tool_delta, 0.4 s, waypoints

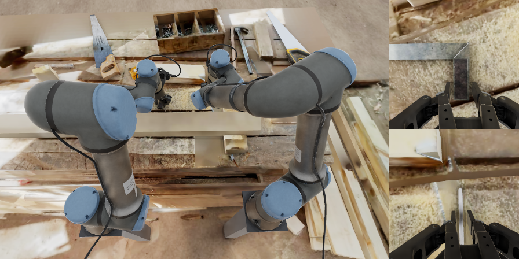R 107 969 749, 0 98 21, 100 0 1, 21. L -158 966 675, 5 98 17, 96 0 -27, 38. Camera 989, 1 88 48, 100 -1 0

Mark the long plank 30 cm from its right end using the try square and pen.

R504501484500500500537 L502500484500500500525
